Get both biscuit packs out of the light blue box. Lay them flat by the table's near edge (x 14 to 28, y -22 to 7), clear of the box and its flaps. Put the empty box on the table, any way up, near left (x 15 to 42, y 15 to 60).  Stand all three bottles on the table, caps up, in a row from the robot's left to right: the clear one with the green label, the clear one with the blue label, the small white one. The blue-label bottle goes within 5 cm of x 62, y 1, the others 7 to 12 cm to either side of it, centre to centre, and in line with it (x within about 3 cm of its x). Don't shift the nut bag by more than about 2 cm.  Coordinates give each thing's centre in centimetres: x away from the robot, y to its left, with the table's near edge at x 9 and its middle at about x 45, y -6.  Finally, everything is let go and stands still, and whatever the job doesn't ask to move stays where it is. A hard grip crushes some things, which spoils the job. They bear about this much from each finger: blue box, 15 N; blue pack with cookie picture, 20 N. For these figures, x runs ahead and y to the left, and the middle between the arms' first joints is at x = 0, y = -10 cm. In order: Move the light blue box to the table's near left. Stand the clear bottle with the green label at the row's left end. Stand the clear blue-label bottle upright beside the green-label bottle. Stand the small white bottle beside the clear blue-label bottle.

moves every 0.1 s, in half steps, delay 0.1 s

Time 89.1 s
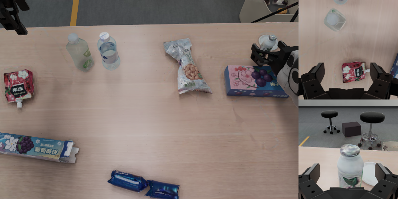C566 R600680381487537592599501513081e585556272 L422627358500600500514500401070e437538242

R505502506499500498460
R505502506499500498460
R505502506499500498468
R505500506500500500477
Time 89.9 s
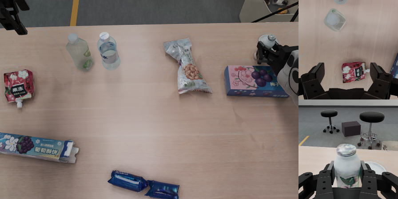C566 R600681381487537592599501513035e585556272 L422627358500600500514500401070e437538242

R503500508
R503500508
R503500508
R505500506
R504500505
R502482503
R501466502
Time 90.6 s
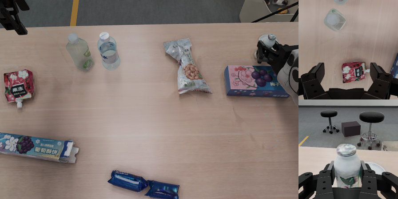C566 R600680381488537592599501513035e585556272 L422627358500600500514500401070e437538242

R500424500
R499384498
R462364494501492502490
R423358486501484502490
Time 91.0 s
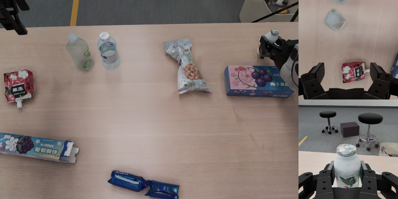C566 R601671384489537592599500512035e583552268 L422627358500600500514500401070e437538242

R372398474500474503490
R339440464497468502490
R321476461497466502490e462468461
R316494460497464502490e468480474
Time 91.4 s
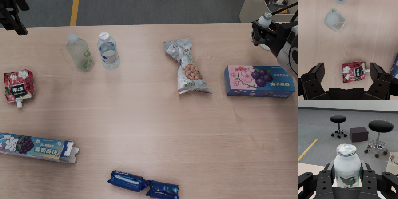C566 R585659384479536591597499522035e578546262 L422627358500600500514500401070e437538242

R321496463497464502490
R330494466499464498490
R336492470500466497490
R333492469500464497490
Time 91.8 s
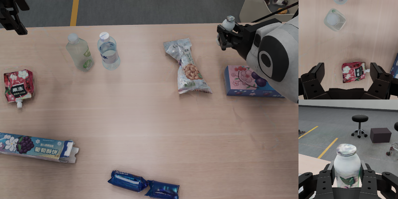C566 R554660381462536585592502540035e573545261 L422627358500600500514500401070e437538242

R331494470500464497490
R331496470499464496490
R332500475499464496490
R333502479499464496490e480514523
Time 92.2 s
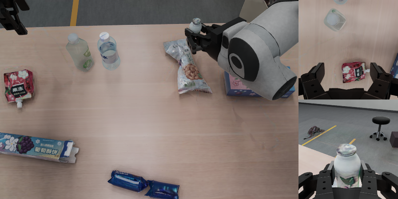C566 R528659378448536578584502555035e568545262 L422627358500600500514500401070e437538242

R333504486500464497490e483522533
R334508491500464497490
R340524494500466497490
R341538496500466497490
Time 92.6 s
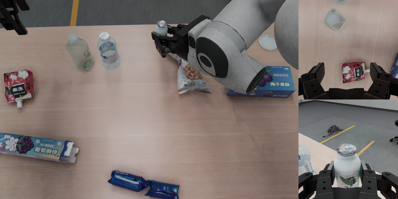C566 R502658375436536568573502568035e565548266 L422627358500600500514500401070e437538242

R380578498500474497490
R421612502500482497490
R465616507500488497490
R491606512500494497490
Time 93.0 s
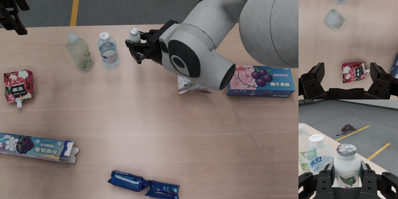C566 R487669373430538561566502575035e562555275 L422627358500600500514500401070e437538242

R500566513
R496530511506496501490
R490504507506496501490
R491494504506496501490
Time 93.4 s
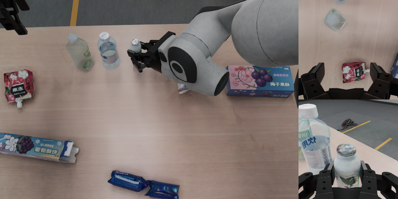C566 R488678374430539560566502575035e563561281 L422627358500600500514500401070e437538242

R491492502504496502490
R492494499504496502490
R493496498504496502490
R493496498
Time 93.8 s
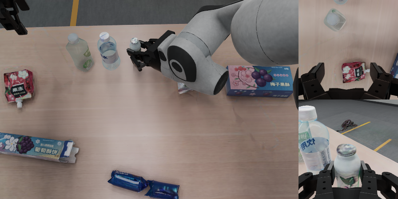C566 R487677375430538561566501575035e563561281 L422627358500600500514500401070e437538242

R493496498
R493496498
R493498498
R495498496
R496498495
R496498495
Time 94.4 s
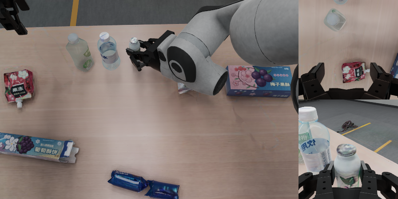C566 R487677375430537561566501575035e562561281 L422627358500600500514500401070e437538242

R499498496
R499498496
R499498496
R499498496
R499498496
R499498496
R499498496
R501498494
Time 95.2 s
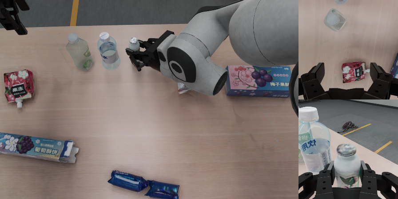C566 R486677375429537560565500576035e562561281 L422627358500600500514500401070e437538242

R501498494
R502498496
R502498496
R505510496
R506522498
R506528498
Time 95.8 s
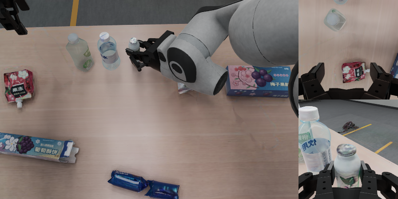C566 R487677375429537560565500576035e562562281 L422627358500600500514500401070e437538242

R503534498
R502526499
R499520498
R498512501500500500535
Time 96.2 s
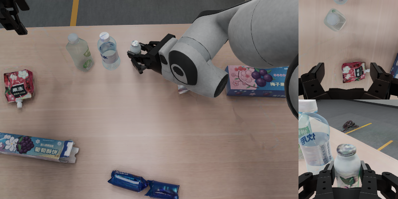C566 R488681375429537560565501576035e562563282 L422627358500600500514500401070e437538242

R497506502502500499535
R498506504502500499533
R500506503502500499525
R500508503500500500517
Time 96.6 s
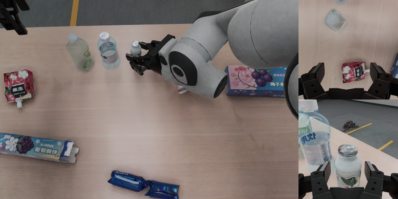C566 R487681375429537560565501576061e562563283 L422627358500600500514500401070e437538242

R500508503499500498509
R500508503
R500508503
R500508503
R500508503
R500508503
R500508503
R501508502
R512502493
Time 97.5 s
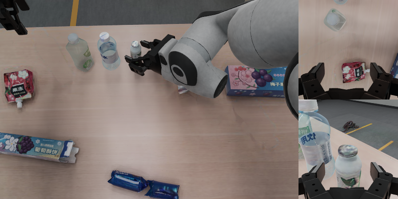C566 R487681375429536560564501576070e562563283 L422627358500600500514500401070e437538242

R522494483
R548478464
R571464441
R594436418
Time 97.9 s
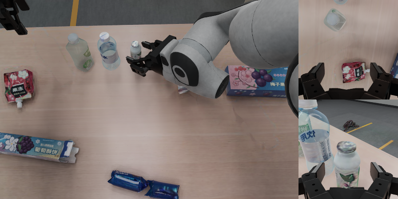C566 R491682373429538559564500577070e564561280 L422627358500600500514500401070e437538242

R606412401
R604402395
R595400394
R574414406
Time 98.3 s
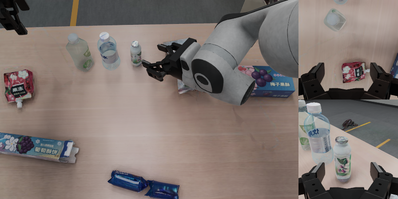C566 R505672364430538560565499576070e567551270 L422627358500600500514500401070e437538242

R554430419
R531452438
R516470455
R507482467
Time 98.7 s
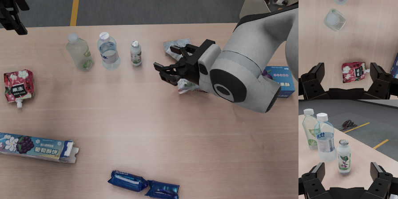C566 R511665357430538560565499576070e567544260 L422627358500600500514500401070e437538242

R505488474
R504490479
R505490481
R507488482
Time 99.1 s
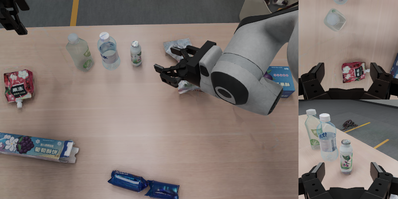C566 R511665356430539560564499577070e566543258 L422627358500600500514500401070e437538242

R507488482
R507488482
R505488484
R504488482
R505490484
R503490485
R503490488
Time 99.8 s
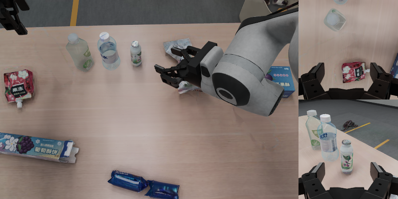C566 R511664356429538560564500576070e567542258 L422627358500600500514500401070e437538242

R503490488
R503490488
R503492488
R503492488
R504492489
R504492489
R504492489
R504492489
R503492488
R503492490
R501494492
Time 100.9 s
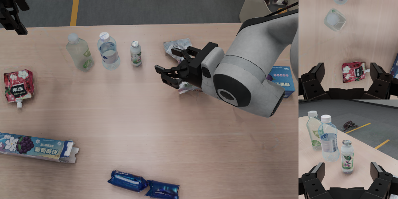C566 R512664355429538560565501576070e567542257 L422627358500600500514500401070e437538242

R501494494
R499496496
R500496497
R500496497
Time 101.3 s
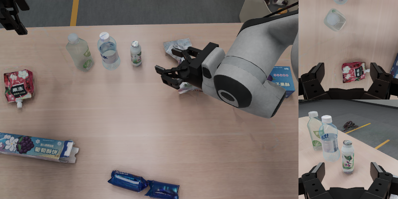C566 R512664354429537560565501576070e566542257 L422627358500600500514500401070e437538242

R500498497
R500498497
R500498497
R500498497
R500498497
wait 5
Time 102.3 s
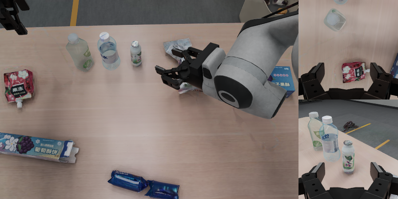C566 R512663354429537560565501576070e566542256 L422627358500600500514500401070e437538242

done
